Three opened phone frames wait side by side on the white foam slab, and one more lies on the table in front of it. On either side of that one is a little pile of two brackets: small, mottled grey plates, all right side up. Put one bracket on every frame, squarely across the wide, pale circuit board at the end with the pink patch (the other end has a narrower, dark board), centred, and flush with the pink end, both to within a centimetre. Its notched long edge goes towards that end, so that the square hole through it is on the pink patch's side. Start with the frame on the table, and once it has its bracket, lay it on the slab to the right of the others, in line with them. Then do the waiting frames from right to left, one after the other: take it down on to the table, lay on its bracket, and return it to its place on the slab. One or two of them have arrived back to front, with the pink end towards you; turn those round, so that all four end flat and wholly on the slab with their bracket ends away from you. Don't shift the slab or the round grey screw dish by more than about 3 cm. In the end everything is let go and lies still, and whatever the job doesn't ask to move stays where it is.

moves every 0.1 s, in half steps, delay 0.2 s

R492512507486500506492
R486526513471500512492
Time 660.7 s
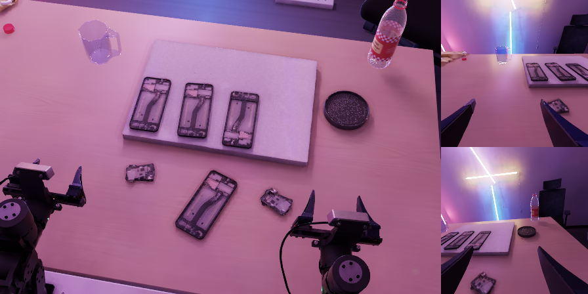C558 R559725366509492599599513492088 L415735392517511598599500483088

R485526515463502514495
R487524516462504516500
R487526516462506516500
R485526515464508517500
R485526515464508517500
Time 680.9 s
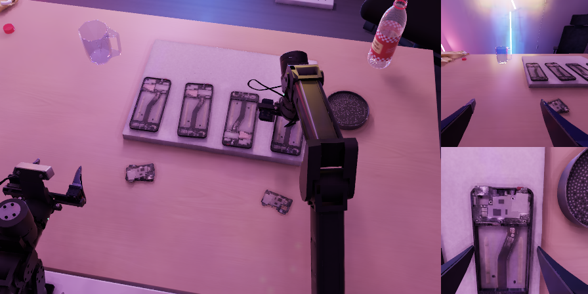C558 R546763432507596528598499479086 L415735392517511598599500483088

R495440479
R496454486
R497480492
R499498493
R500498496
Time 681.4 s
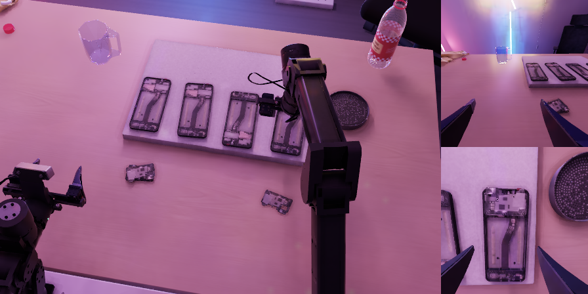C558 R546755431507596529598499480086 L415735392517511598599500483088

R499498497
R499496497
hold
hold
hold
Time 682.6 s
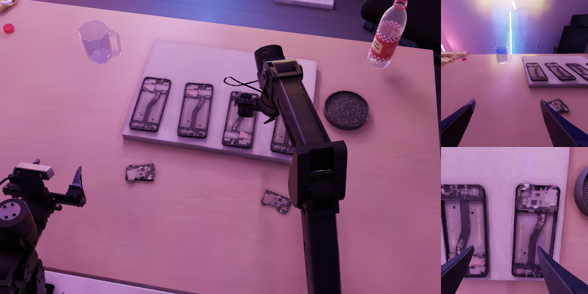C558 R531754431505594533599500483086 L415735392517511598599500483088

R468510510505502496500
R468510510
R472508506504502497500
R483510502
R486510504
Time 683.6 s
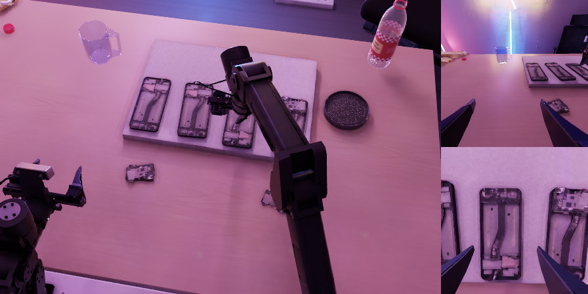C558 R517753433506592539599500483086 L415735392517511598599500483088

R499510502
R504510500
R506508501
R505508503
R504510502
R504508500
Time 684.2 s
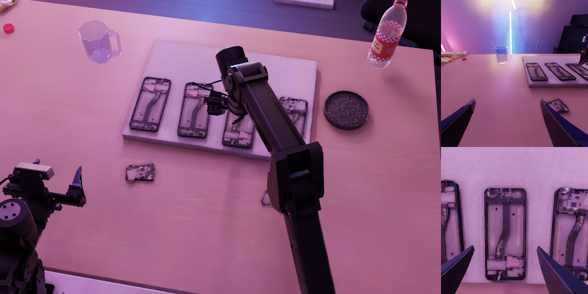C558 R515754434507592539599500483086 L415735392517511598599500483088

R503504499
hold
hold
hold
hold
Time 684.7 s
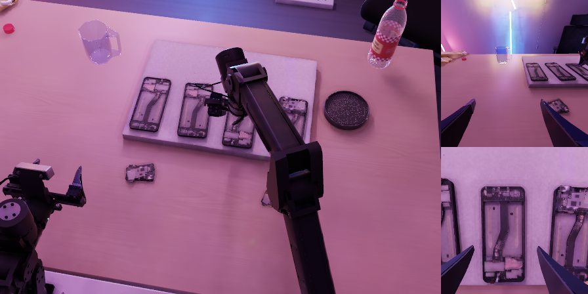C558 R516755434508592539598499482086 L415735392517511598599500483088

hold
R500520509502498501500
R499540515
R500544518
R498542517500496500500
R496530512
R495522509
R497516505499496502475
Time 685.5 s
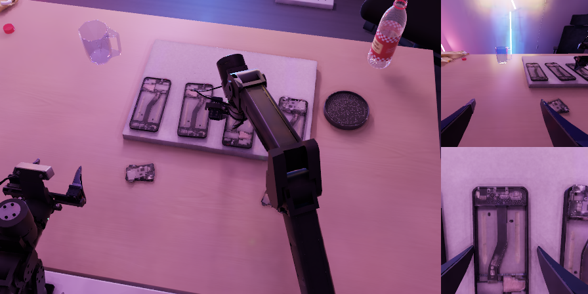C558 R516762436508592540598499482086 L415735392517511598599500483088

R496516503499496502475
R498516499497498501486
R497516496497498501489
R497514496497498501489
R499516497496498500489
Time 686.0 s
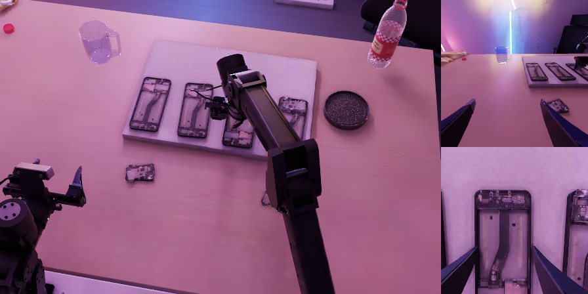C558 R516763438507591541599500483074 L415735392517511598599500483088

R498500495
R498486490
R499466486
R497446480
R495452488
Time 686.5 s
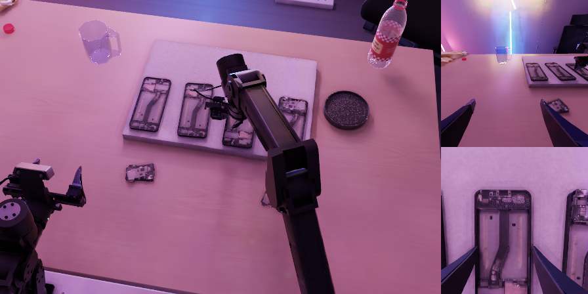C558 R516762436508592539599499483074 L415735392517511598599500483088

R495462497
R497474501
R497476501
R497476501
R497476501
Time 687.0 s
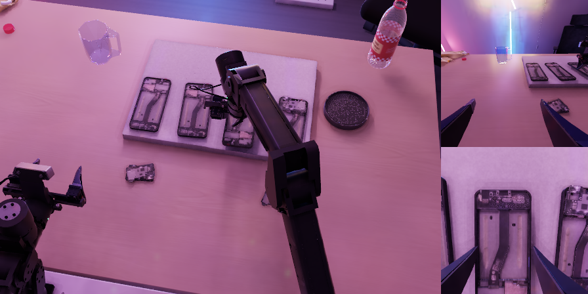C558 R515759435508592537599498484074 L415735392517511598599500483088

R496480503
R496488503
R500494500
hold
hold
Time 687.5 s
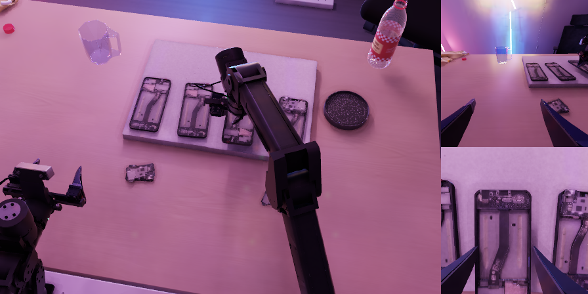C558 R515756435507592539599499484074 L415735392517511598599500483088

hold
hold
R498502490500484500490
R496502478500466500490
R492498476502456501490
R491494479504454502490
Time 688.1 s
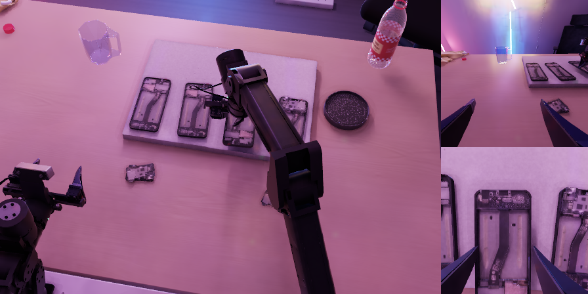C558 R515757432504593538600499493074 L415735392517511598599500483088

R489496478504452502490
R490500477504452502490
R488500476504452502490
R488498476502452501490
R488498476502452501490
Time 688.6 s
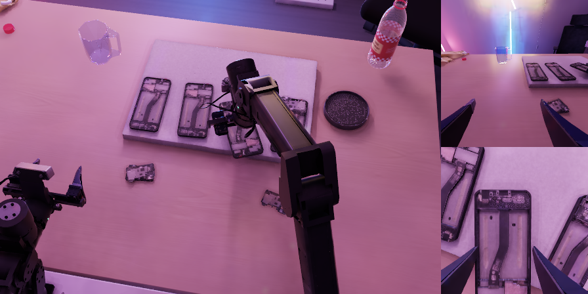C558 R515756426490592538596499528074 L415735392517511598599500483088

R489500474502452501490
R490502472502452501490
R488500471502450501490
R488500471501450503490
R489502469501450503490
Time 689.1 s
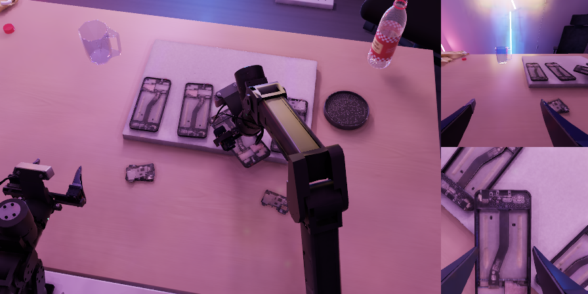C558 R514756420479592533582499557074 L415735392517511598599500483088

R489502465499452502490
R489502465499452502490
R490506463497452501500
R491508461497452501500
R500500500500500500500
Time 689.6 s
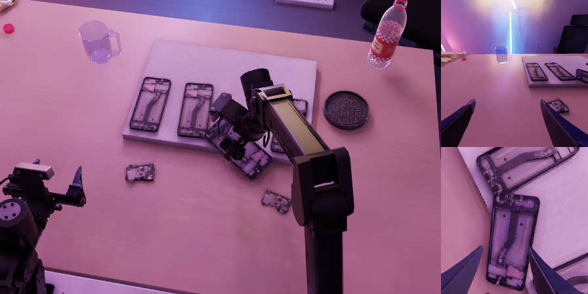C558 R512755415468591525557498582063 L415735392517511598599500483088

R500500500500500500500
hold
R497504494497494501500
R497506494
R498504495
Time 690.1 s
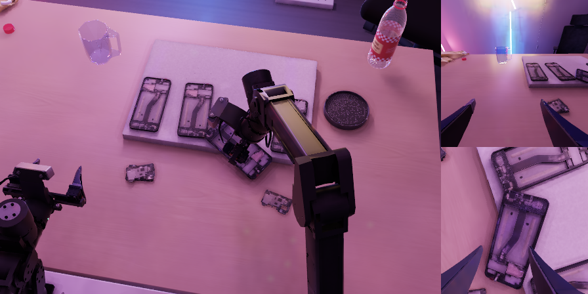C558 R512755414467592523549496587063 L415735392517511598599500483088

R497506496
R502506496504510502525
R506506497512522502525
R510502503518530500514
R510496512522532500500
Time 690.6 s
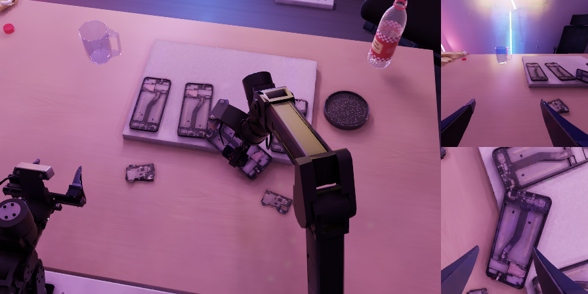C558 R513756412467591524551496586079 L415735392517511598599500483088

R511500513521532502500
R512498511523532503500
R508498511516522504500
R502496510508510502500
R501498507
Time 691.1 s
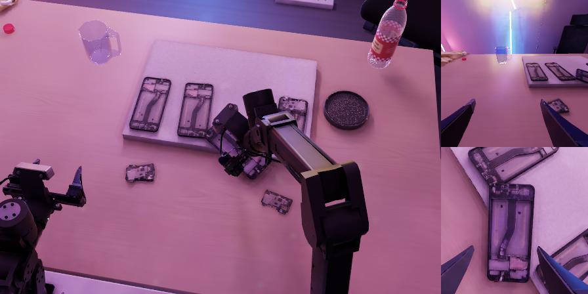C558 R515756412474586544568484571087 L415735392517511598599500483088

R503502504
hold
hold
hold
hold
hold
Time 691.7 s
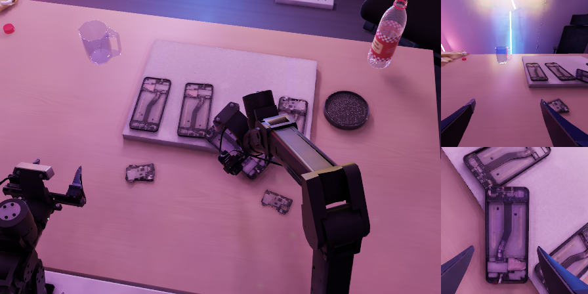C558 R515755413475585546570483569087 L415735392517511598599500483088

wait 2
R495516513
R490532527498502499500
R490538524
R491534513
R491522509
R493518505
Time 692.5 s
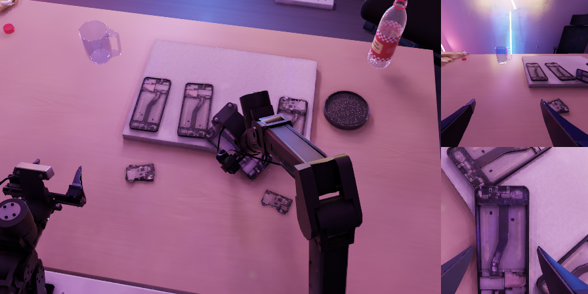C558 R515761416476585546571483568087 L415735392517511598599500483088

R496512500500500500475
R496506498500500500475
R496502498500500500486
R496502498500498500488
R496502498500498500488
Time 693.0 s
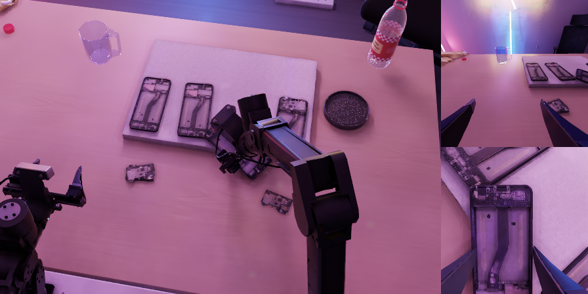C558 R514764418476585547571483568074 L415735392517511598599500483088

R496502498500500500488
R496484498492498503490
R497468496484496505490
R498458495471494507490
R499458493461492509490
R501480485469494506490
R503494481483496502490
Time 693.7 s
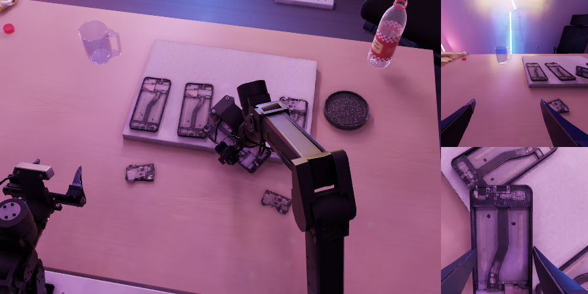C558 R512758419473589537570492571074 L415735392517511598599500483088

R501498489493496501490
R496492498
R496492498
R497494496
R498494499
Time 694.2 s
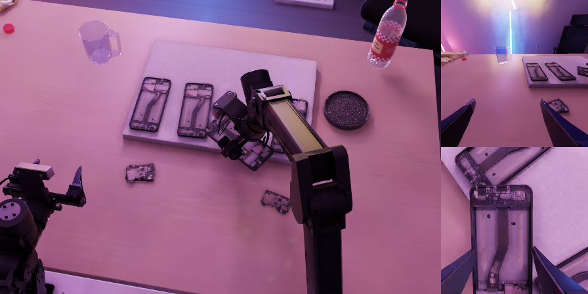C558 R514757417472592527570500572074 L415735392517511598599500483088

R500496500
R500496500
hold
hold
R498500487500484500490
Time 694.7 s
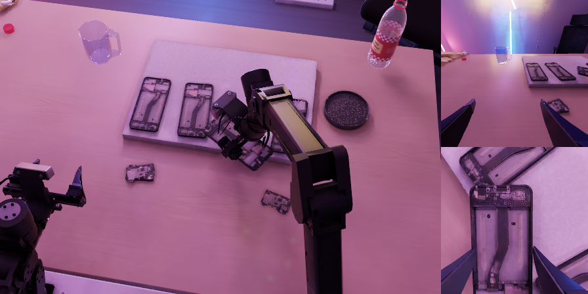C558 R513757417471592526569501573074 L415735392517511598599500483088

R497500476500468500490
R494500468500458500490
R494500465502454501490
R494500465502452501490
R494500465500454500490
R494500465500454500490
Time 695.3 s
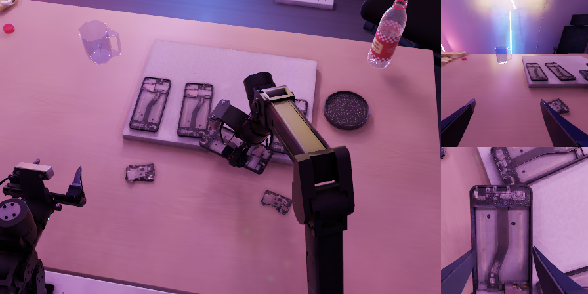C558 R512757412464592518547501588074 L415735392517511598599500483088

R494500465500454500490
R494500465499452502490
R492502464499452502490
R493506462499454502490
R494506460497454501490
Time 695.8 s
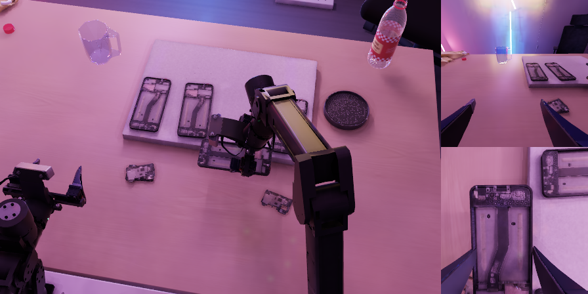C558 R511757405460591505513500599074 L415735392517511598599500483088

R491506461497452501490
R492506460497452501490
R492506460497452501490
R492506460496454500490
R493506458496454500490
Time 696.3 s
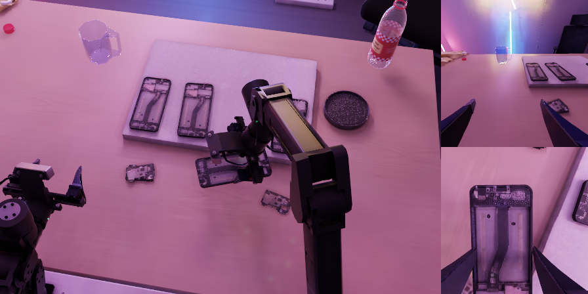C558 R509757399460591491477499597074 L415735392517511598599500483088

R496506457496454500490
R497506458496452500490
R498506461496452498490
R499510459497452496490
R501510460497454496490
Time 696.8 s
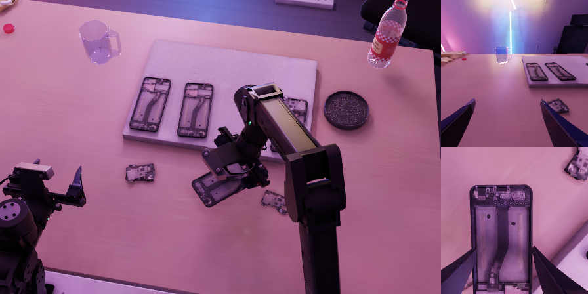C558 R506757392464591478444498583074 L415735392517511598599500483088

R503514461496454495490
R505518460496454495490
R503522463496452495490
R504524466496452495490
R507530470496454495490
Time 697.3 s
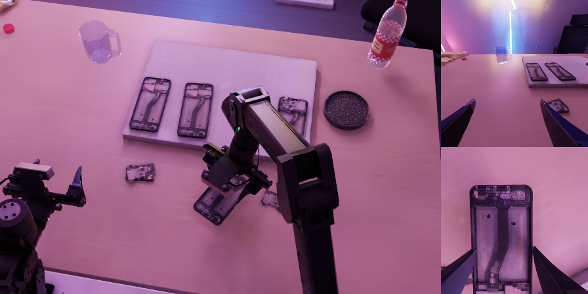C558 R504759385474591468419497558074 L415735392517511598599500483088

R509530475496454495490
R509534478496460495490
R508534481496466495490
R507528486496478495490
R509526487496490495490
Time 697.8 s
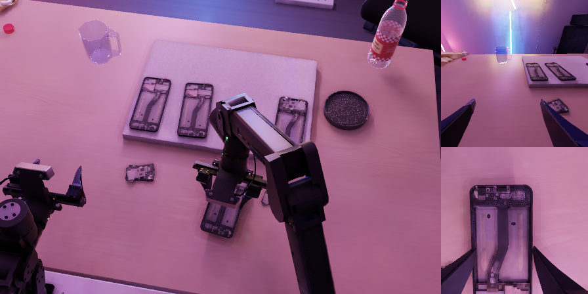C558 R503765381485591462404496528074 L415735392517511598599500483088

R508516489497496494490
R508508489497498494490
R509506491497498494514
R509506491496498495514
R509506491497498494510
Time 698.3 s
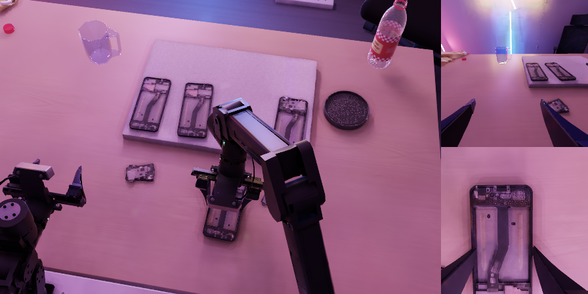C558 R503768380488591461403496522077 L415735392517511598599500483088

R509506491497498494500
R509494496497500494500
R508480502
R507460513
R509448518
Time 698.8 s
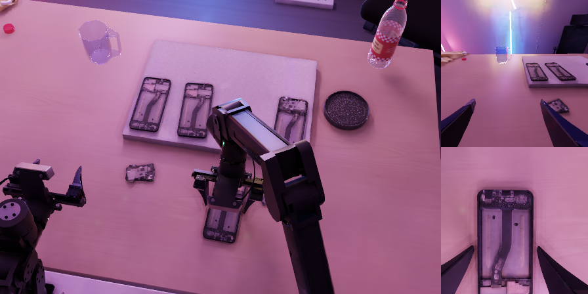C558 R504767380490591460402498521087 L415735392517511598599500483088

R507466508
R506488497
R503500495
hold
hold
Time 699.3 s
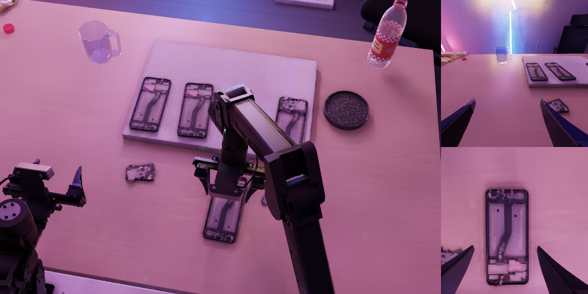C558 R505760383490591460402499522087 L415735392517511598599500483088

hold
hold
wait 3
R520500501508504497493
R541502504514508494493
R560502511527514492500
